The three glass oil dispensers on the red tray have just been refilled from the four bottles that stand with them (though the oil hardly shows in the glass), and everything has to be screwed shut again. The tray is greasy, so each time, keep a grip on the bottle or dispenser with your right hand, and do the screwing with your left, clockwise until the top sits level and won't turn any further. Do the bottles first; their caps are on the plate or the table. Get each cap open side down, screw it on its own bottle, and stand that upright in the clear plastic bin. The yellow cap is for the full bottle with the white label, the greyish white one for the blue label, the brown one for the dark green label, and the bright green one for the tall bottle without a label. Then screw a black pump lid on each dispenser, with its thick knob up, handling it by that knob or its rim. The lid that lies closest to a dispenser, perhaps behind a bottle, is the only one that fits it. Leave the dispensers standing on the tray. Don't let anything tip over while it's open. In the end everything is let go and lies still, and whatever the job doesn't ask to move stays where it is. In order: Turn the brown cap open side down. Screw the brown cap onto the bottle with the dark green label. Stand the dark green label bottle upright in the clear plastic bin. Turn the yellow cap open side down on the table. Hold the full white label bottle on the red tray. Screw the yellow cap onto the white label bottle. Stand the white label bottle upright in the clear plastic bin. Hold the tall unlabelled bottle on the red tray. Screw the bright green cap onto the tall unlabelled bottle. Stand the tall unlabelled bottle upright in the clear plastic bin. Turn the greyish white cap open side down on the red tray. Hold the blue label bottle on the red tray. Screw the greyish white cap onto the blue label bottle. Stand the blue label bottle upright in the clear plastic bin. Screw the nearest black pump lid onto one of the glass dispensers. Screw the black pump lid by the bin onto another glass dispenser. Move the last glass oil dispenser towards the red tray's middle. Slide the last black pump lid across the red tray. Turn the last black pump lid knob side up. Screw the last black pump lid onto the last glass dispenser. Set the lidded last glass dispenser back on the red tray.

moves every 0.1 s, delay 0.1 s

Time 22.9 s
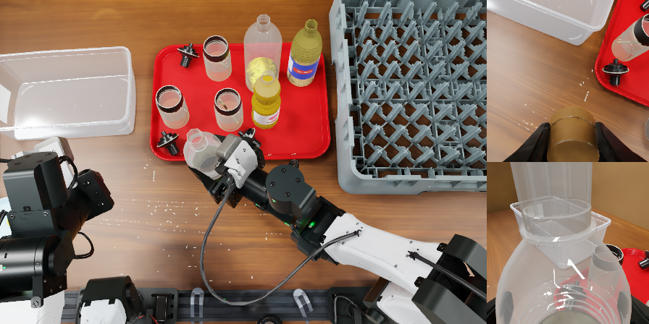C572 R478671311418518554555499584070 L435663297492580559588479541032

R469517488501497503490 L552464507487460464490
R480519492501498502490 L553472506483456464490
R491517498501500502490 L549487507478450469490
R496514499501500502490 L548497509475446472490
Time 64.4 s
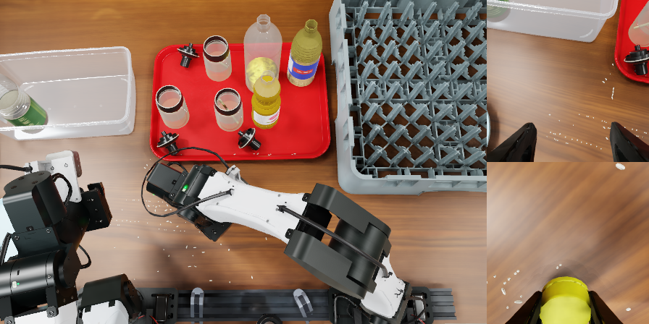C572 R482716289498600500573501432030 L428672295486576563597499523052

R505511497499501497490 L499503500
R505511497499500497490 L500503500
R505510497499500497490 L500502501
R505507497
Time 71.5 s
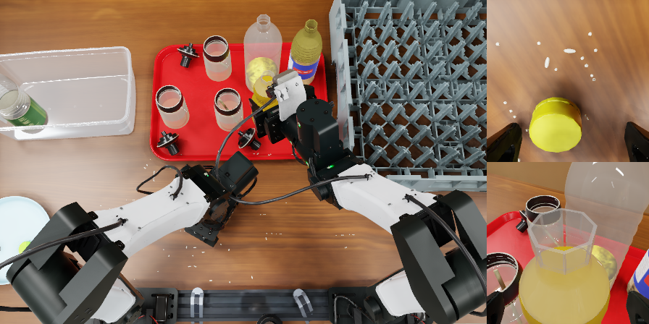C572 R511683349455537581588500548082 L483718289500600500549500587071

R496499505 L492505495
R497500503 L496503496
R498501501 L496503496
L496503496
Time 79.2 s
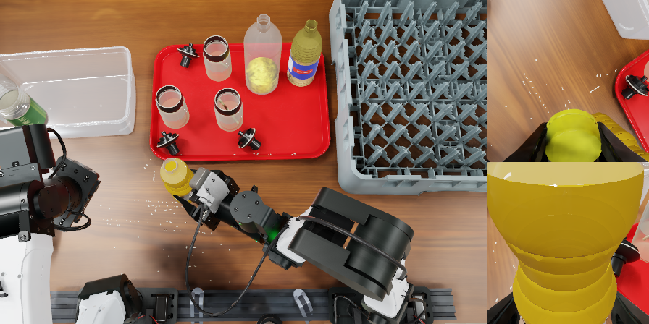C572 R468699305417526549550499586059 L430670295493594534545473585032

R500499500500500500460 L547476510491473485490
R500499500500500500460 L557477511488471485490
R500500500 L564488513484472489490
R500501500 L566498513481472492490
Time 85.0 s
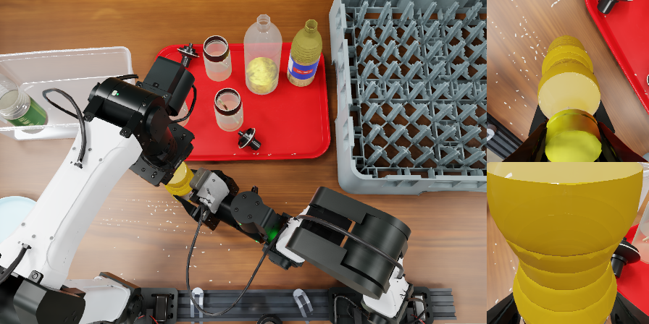C572 R468699305416525549550499586058 L466673305502600502562497578032

L494509498498579504500
L494509500498579504500
L494508500498579504500
L495506502498580504500
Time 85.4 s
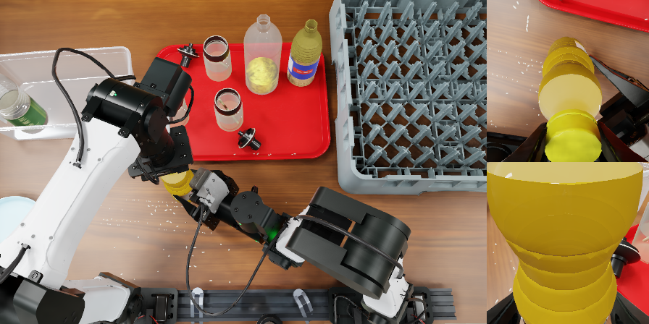C572 R468699306416525549550499586058 L465674305502600501599498516032

L496506502498579504500
L497506503499580504500
L497505504499582503500
L498504504499581503500
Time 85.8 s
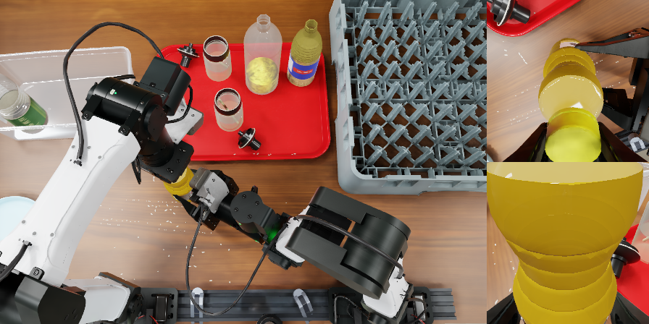C572 R468699306416525549550499586058 L464674306502600500584499445032

L499504504499580502500
L500503505499580502500
L501503505499580502500
L501503505499580502500
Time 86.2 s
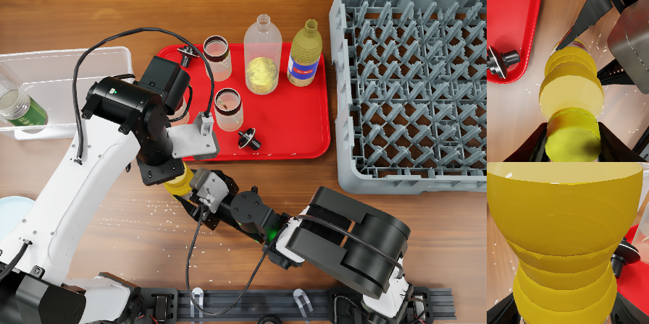C572 R468699306416525549550499586058 L464674307501600501523500403032

L502503505499578502500
L504503504498578502500
L505503503498566502508
L506502503498552501500
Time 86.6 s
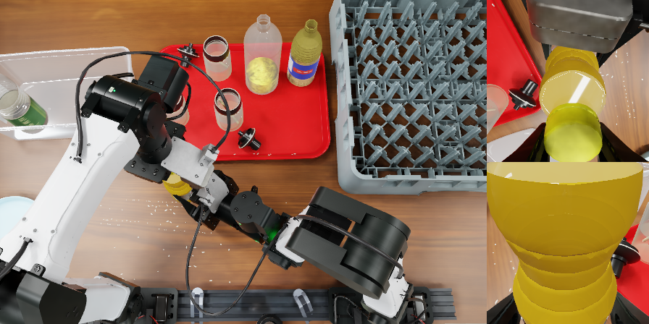C572 R468699306416525549550499586058 L464675309500600501458501409032

L506502502497534501500
L506502501497523500500
L506502500497516500500
L506502500497511500500
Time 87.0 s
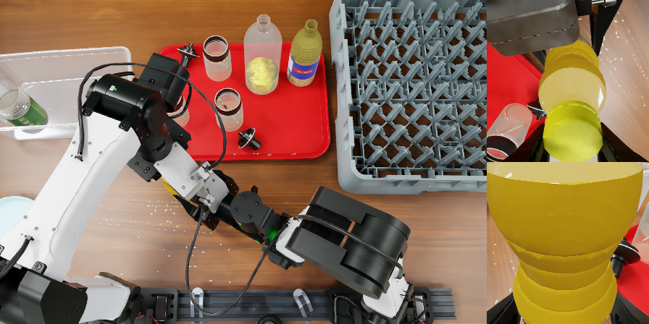C572 R468699306416525549550499586058 L464675310500600502433501425032

L505502499497509500500
L505502499497507500500
L505502499497505500500
L505502499498503500500
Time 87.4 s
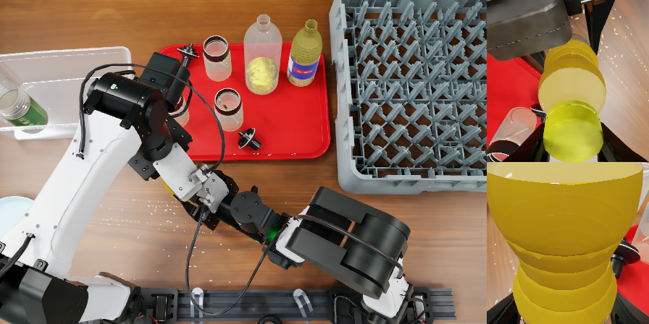C572 R468699306416525549550499586058 L464675310499600501429500430032

L504501499
L504501499
L504501499
L504501499
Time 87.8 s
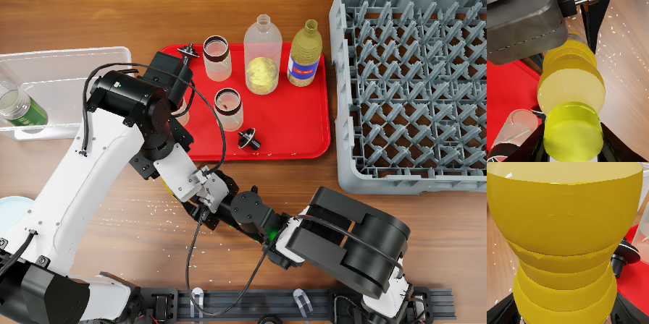C572 R468699306416525549550499586058 L464675310498600500426498432032

L504501499
L504501499
L504501499
L504501499
L504501499
L504501499
L504501499
R501500500500500500532 L504501499499499498528
R501500500500500500532 L504501499499499498528
R500500500500500501526 L499499501501498499515
R498485501502500505500 L494497502502497501500
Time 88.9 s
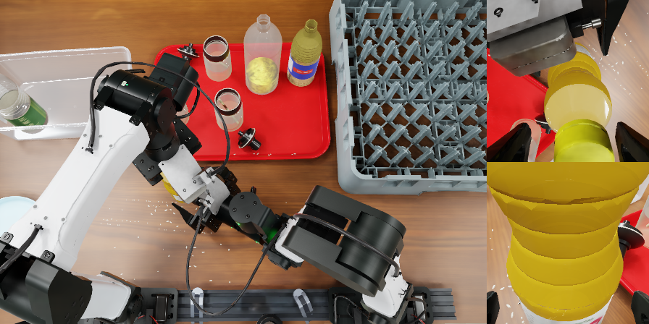C572 R468704305418530548550499586089 L467676309501600497426499433059

R497484501503500505500 L493497503502498502500
R498487501502500504500 L494497502503498502500
R498488501502500503500 L495497502503499502500
R499490501 L495497501502497502500
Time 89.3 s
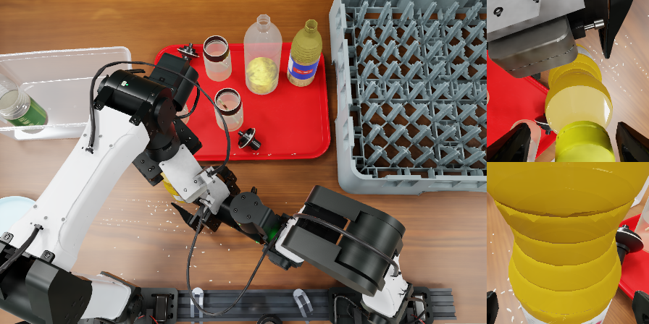C572 R468702305417528549550499586089 L467676309501600497426499433060

R499490500 L495497500502495501500
R505488497 L496492498504484498500
R512488494 L496488496506473496500
R524483489500501501500 L495483491509457490500
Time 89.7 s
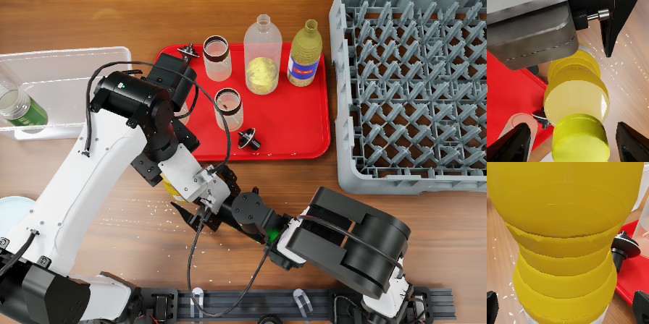C572 R469700305417526549550499586089 L466674309501600500432501427060

R533479485500502501500 L494480488512446485500
R542475485500504501500 L495482486512438478500
R546475487499506500500 L497486486512434473500
R548479492498508498500 L499497487509434467500
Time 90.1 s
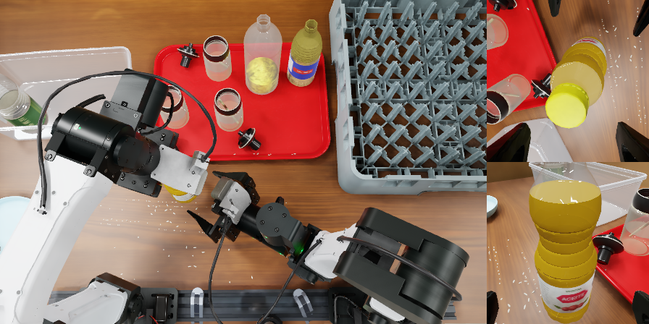C572 R480692298417525549551499586089 L463666306511597523478525406060

R549480498498510498500 L501505489507435462500
R547483500498510498500 L502511490504438456500
R546484500498510497500 L503513491502441451500
R545485499497509497500 L503514493502450451500
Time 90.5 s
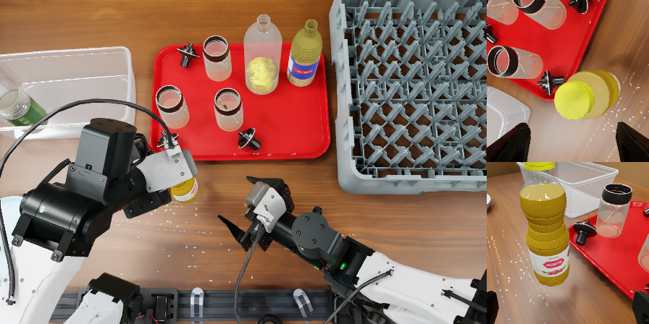C572 R496685295422530554557500582089 L462665303525582551549535420060

R545485499498509497500 L503513495502458452500
R542490498497508496500 L502512497502471462500
R539494498496507494500 L501510498502480471500
R530495500496506494500 L502507500500489483500
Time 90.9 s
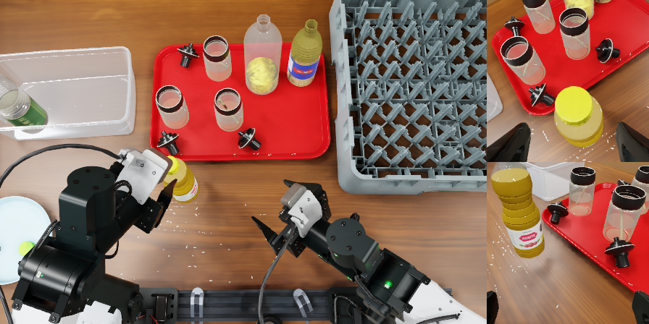C572 R513684293431539561566500575089 L461667302533561572586511451060

R520489502498505497500 L502507501498495490500
R508486502 L502506502498498495500
R502487502 L501506501498499498500
R499487502 L501506500
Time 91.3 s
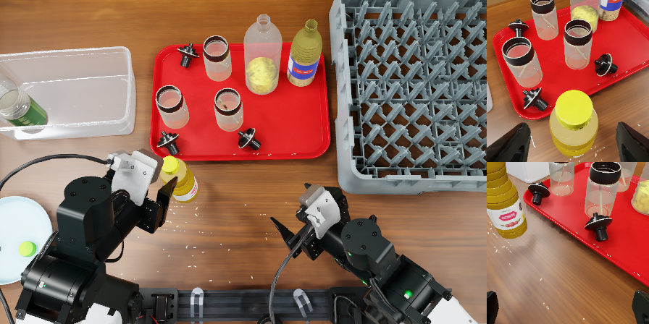C572 R520685293436545563570500571089 L462667302534557575590502457060

R499488502 L501506500
R499488502 L501506500
R499488502 L501505500
R498490501 L501503501
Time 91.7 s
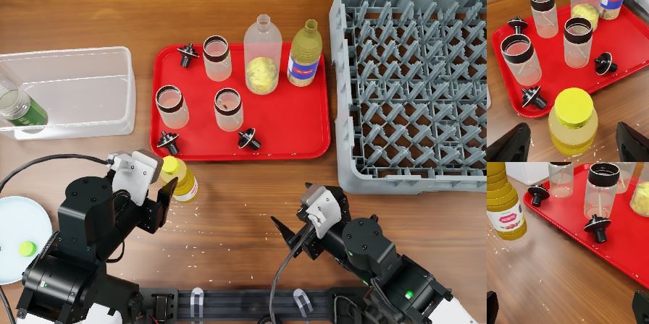C572 R520684293436544563571500571089 L462668302534557574591501458060

R499496500 L501502501
hold
R499502500 L501502500
hold
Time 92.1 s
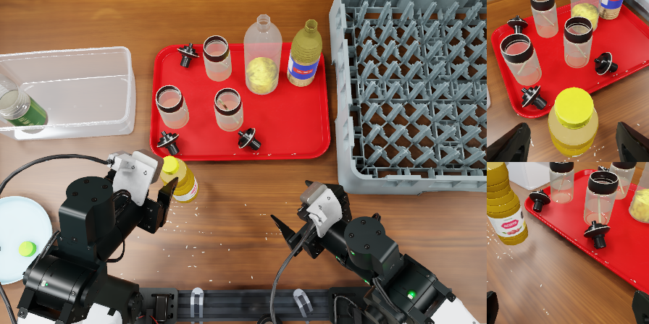C572 R520682293436543563570500571089 L462668302534557574591501458060

hold
hold
hold
hold
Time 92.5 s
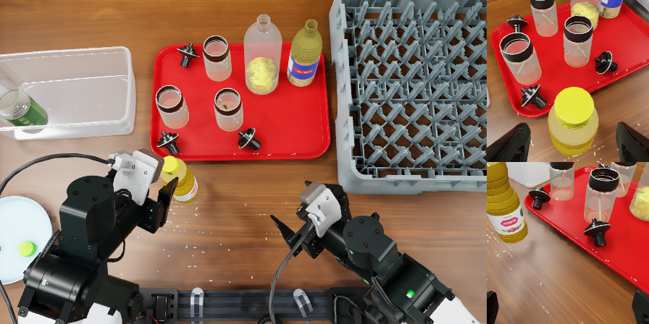C572 R520683293436544563570499571089 L462669302534558574591501458060

L500503501
L500506503499498500500
L503511507
L505515511498498501500
L507515514498499501500
